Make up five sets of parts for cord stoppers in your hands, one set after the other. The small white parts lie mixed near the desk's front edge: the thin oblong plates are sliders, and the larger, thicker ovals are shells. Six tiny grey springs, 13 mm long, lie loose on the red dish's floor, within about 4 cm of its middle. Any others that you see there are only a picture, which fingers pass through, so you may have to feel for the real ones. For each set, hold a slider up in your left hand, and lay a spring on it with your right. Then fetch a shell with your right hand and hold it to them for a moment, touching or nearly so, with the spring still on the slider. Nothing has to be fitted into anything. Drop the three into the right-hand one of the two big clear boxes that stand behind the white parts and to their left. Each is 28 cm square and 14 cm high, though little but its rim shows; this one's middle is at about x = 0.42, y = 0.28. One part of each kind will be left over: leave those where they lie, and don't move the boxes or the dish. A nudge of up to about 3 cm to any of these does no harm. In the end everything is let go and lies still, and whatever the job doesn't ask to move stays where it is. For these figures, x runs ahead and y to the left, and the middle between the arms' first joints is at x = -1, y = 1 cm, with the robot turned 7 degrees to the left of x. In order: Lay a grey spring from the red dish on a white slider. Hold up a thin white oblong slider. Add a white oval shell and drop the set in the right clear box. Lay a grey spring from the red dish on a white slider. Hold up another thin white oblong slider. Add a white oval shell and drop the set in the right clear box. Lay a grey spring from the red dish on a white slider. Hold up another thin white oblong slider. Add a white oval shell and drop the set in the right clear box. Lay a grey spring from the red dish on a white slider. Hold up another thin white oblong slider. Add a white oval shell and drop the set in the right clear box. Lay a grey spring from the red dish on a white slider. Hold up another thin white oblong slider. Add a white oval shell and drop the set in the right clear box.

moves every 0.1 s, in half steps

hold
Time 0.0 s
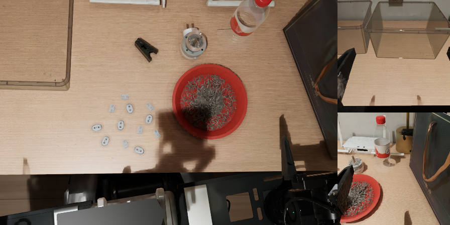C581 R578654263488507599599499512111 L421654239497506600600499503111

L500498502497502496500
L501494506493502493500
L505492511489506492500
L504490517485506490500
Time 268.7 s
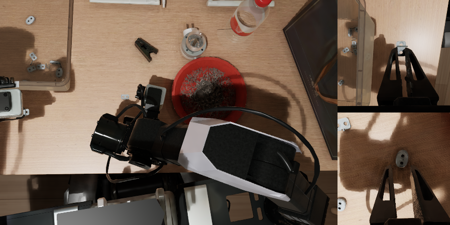C581 R505707271506595531598500480021 L447668272550586505509501400008

R500506502 L496492503500506500500
R500504502 L498496502
hold
hold
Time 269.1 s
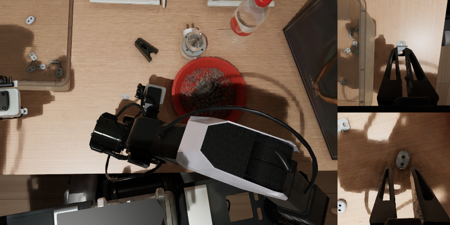C581 R505708271507595530598500479021 L447667273550587504507501400008

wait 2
R503506506
R507512509
R509514511
R509514509
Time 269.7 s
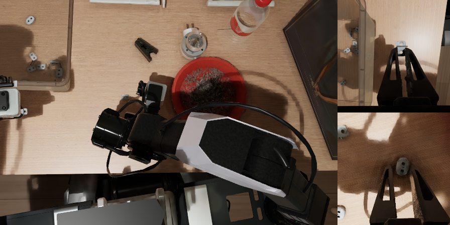C581 R506709273507595530598500479021 L447668273550586504507501400008

R507508505500502500495
R504504501500502500495
R504502499500500500491
R504502499500500498492
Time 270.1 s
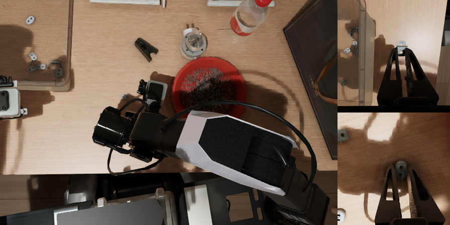C581 R506710273506595530598501479014 L447668273550586504507501400008

R504502499500500498493
R504502501500498498494
R502502498500500498495
R502502498500500500495
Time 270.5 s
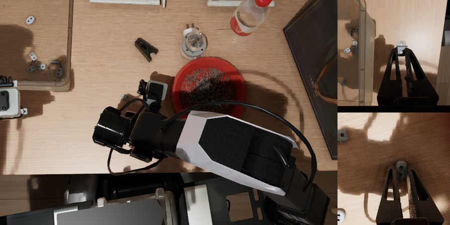C581 R506710273506595530598501479013 L447668273550586504507501400008

R502490498498498500506
R502478500
R500480502
R493484505
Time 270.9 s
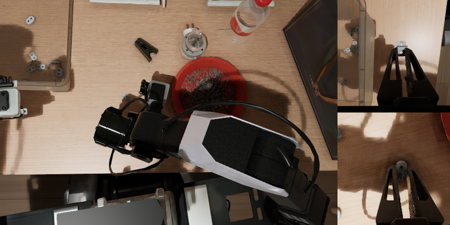C581 R508709273508595529598498479013 L447668273550586504507501400008

R494490503
R494492503
R494494503
R494494503
R494494501
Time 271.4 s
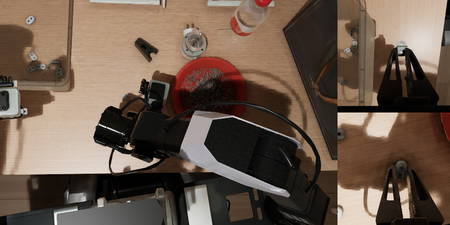C581 R507708273507595529598499479013 L447668273550586504507501400008

R496496501
hold
hold
hold
R500494500 L500498502
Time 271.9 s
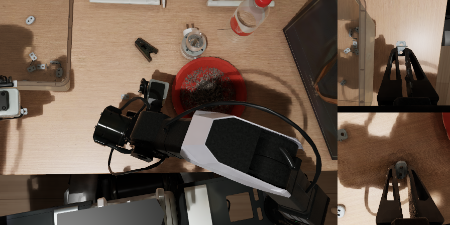C581 R507707273507595530598499479013 L447667273550586504507501400008

R500488500 L499498504
R498476502504492499500 L501498508500498500500
R496468501510484497500 L501498510500496500500
R489456507514476500500 L500498516
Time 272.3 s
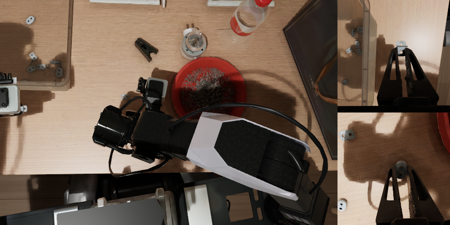C581 R507704274506595532599499484013 L447667274550586505508501400008

R483450506516468500500 L500500518500496502500
R478448511520468501500 L499500522
R474450511520468503500 L499500522
R470454514518468502500 L499502524498496500500
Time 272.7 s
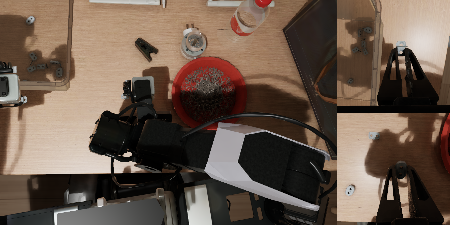C581 R502693277496589545599499511013 L447666278550586506510501400008

R468456516518468504500 L499504524
R465460518518468504500 L497504524
R465460520519468507500 L497502524500496500500
R465464520519468507500 L499502524
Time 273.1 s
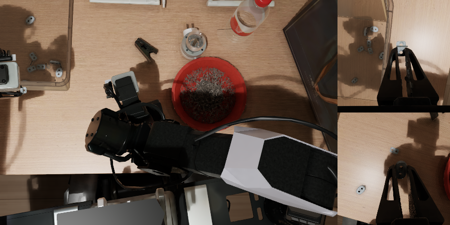C581 R494685280481583553594500535013 L446666283550587507512501401008

R465468520517470508500 L499502524498496500500
R465470522515470510500 L499502524
R463470521515468510500 L499504524498496502500
R464472526515470510500 L499504524
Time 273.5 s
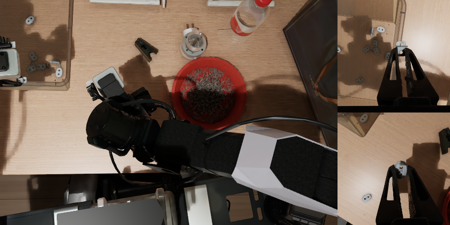C581 R486678284462574555582500557013 L446666287550586508514501401008

R462474525515470512500 L499502522500496500500
R462476525513470512500 L499504524
R464476528513470512500 L497504524500496500500
R462476529512470514500 L497504524
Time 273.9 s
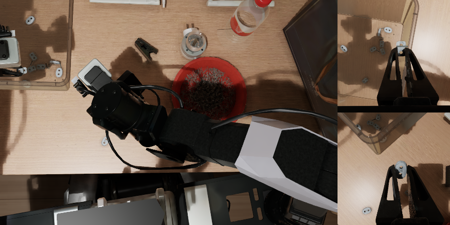C581 R478673288446567551569500573013 L446666291550586509515502401008

R460478529510470513500 L497504524498496502500
R460482529510468513500 L499504524498494502500
R458484531510468515500 L499504524
R459486533508470515500 L499506522
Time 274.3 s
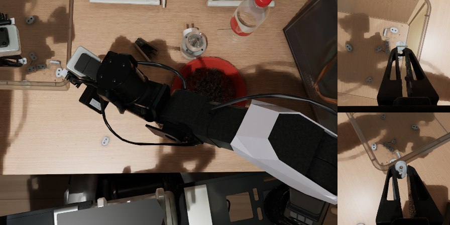C581 R469667293426555538546500589013 L446666296549586510518501402008

R457488533506470515500 L499506524498496500500
R455488534506470517500 L499506524
R453490534506470517500 L497506524
R457500533504474515500 L497508522500496500500
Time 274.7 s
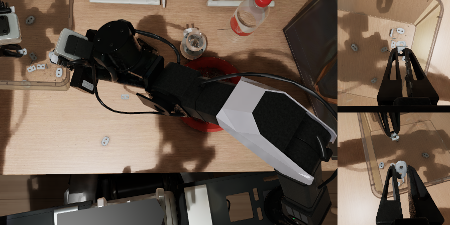C581 R459664298413544521524500597013 L446666300549587511519501402008

R462506529502478512500 L498508518
R469512524501480510500 L498506512
R477516519501486506500 L501504510
R486522514501490504500 L501504508498498500500
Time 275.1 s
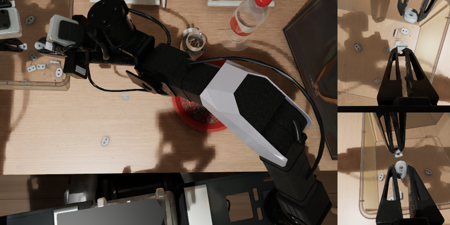C581 R454665302408537510511500599013 L446667303549587511520501402008

R489522509499492504500 L499504506
R491522509500494502500 L499504504
R493518507500496502500 L499504504500498500500
R495518505 L500504502
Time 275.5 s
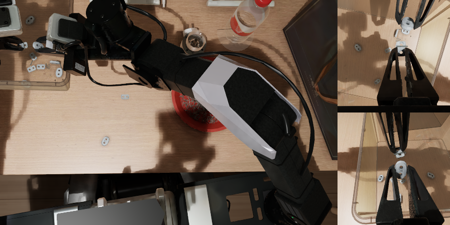C581 R452667303406535506507500600013 L446668304549587511521501402008

R497520504 L500504502500496500500
R498518502
R500514500
R500510500
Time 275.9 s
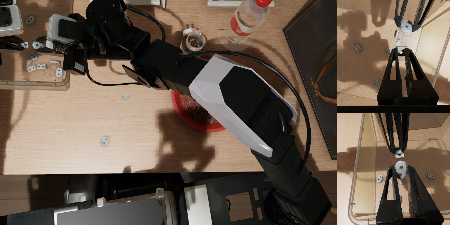C581 R452668304406534506507500600013 L446668304549586512522500402008

R500508500
R500508500
R500508500
R500508500
R500504500
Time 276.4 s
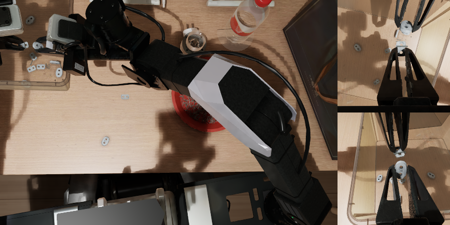C581 R452669303406534506506500600013 L446669304549586511522500403008

hold
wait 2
R496500503
R491500507
R487500508
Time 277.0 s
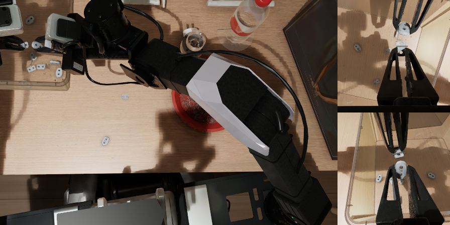C581 R451670304406535506506500600013 L446669304549586511522500403008

R487498506
R492498503
hold
hold
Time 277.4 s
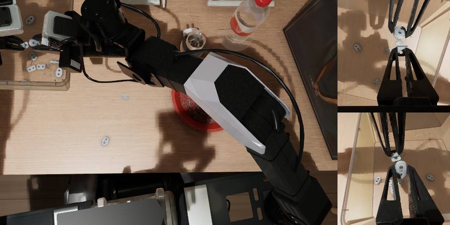C581 R450670305406535506506500600013 L446669304549586511522500403008

hold
R498500500
R496502499
hold
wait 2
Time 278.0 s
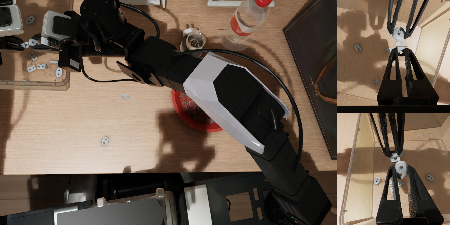C581 R449670305406534506506500600013 L446669304549586511523500403008

hold
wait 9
R502500500500500500514 L500500500500500500514
R500500500500500500511 L500500500500500500514
R500500500500500500506 L500500500500500500509
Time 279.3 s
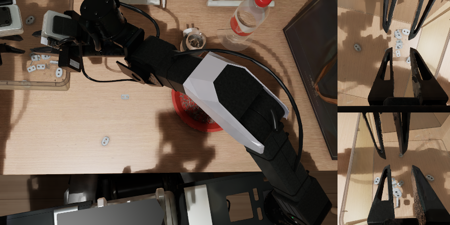C581 R449670305406534506506500600023 L446669304549586511523500403021

hold
hold
hold
hold
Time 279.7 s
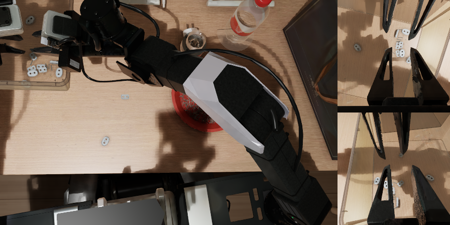C581 R449670305406534506506500600023 L446669304549586511523500403021

hold
hold
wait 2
R511490495500500500514 L496492487500500500515
R521480491500500500514 L491484475500500500515
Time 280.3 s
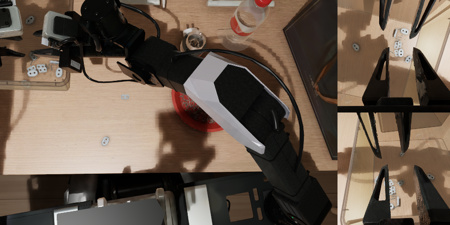C581 R450670304407535506506501600032 L445669302549587511523499403031

R545460480500500500523 L480464451500500500524
R562442474500500500516 L473448432502500500517
R557444477502500502523 L474448438504500501524
R547454484502500502516 L478454451504500501516
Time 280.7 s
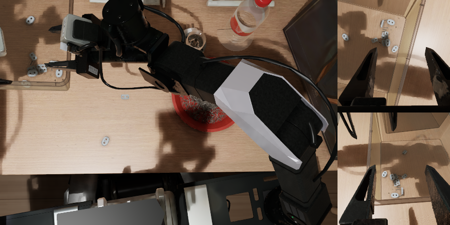C581 R460660300406534506507500600061 L441662292548587511523499403061

R526482489500500500509 L489472474504500499509
R511496495 L495488489
L499496496
hold
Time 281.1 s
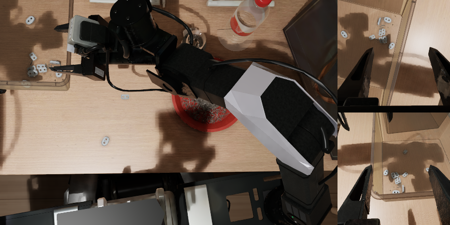C581 R462659299406534506507500600066 L440660289548587511523500403066

hold
hold
hold
hold
hold
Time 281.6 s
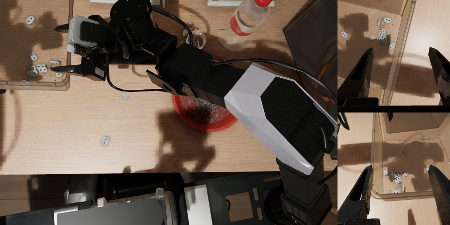C581 R462659299406534506507500600066 L440660289549587511523500403066

hold
hold
hold
hold
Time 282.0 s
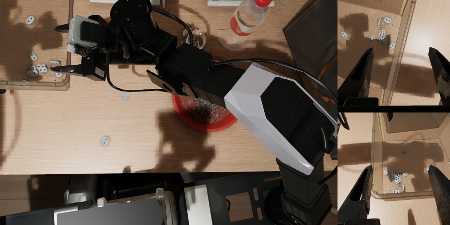C581 R462659299406534506507500600066 L440660289549587511523500403066

hold
hold
hold
hold
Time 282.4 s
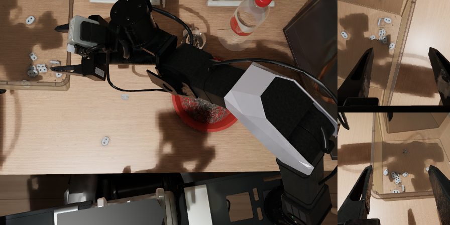C581 R462659299406534506507500600066 L440660289549587511523500403066

done
